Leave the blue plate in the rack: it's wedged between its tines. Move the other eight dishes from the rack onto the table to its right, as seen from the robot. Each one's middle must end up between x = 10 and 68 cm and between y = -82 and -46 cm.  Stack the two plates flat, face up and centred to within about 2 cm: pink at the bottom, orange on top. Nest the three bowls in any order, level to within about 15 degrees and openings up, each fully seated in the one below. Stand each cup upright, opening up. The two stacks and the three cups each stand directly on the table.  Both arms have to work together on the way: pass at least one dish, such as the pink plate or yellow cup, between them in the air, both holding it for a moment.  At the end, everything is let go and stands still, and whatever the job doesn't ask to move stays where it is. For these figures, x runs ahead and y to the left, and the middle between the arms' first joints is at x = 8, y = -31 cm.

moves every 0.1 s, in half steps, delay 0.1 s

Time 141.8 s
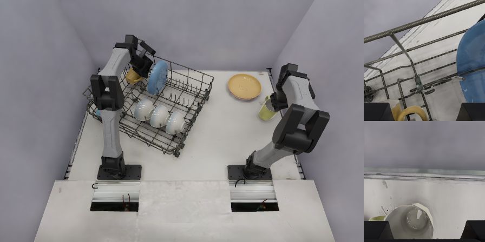C561 R616682370548587511505509401029 L448690430536585538570502429025

R484490472487502503500 L499518498
R487492476489502504500 L499518498
R490492483491500502500 L500518498
R491490488494500501500 L500518498
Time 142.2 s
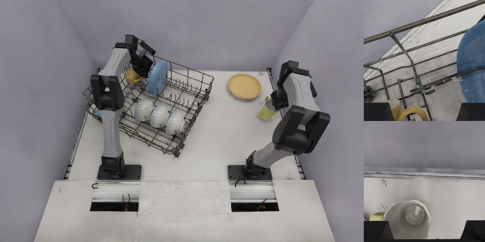C561 R615679369547588509505508400029 L448690430536585538570502429025

R492488490494500501500 L499518498
R492488490 L499518498
R494492490494500501500 L499518498
R493500488494500501500 L500518498
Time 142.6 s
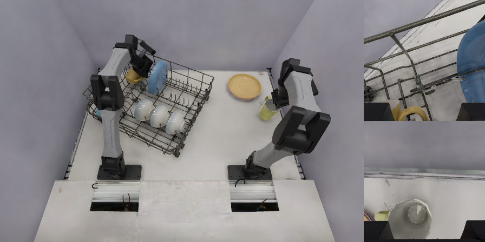C561 R615676370548587510505509401029 L448690430536585538570502429025

R493506486491500502500 L500518498
R493508484491500502500 L500516498
R493508484491500502500 L500512500
R493508486492502500500 L500512498
